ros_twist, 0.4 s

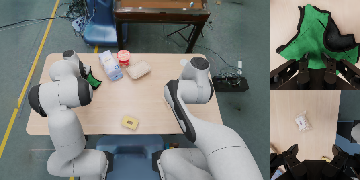R 335 -254 301, 0 -1 -100, -100 -2 0, 85. L 581 379 42, -1 0 -100, -98 22 1, 34. Camera -1 7 1105, 42 -2 -91, -1 -100 2

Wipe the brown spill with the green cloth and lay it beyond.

right_twist: {linear: {x: 0.000, y: 0.000, z: 0.000}, angular: {x: 0.00, y: 0.00, z: 0.00}}
right_gripper: {position: 0.085}
left_twist: {linear: {x: -0.024, y: -0.003, z: 0.176}, angular: {x: 0.01, y: 0.00, z: 0.00}}
left_gripper: {position: 0.076}
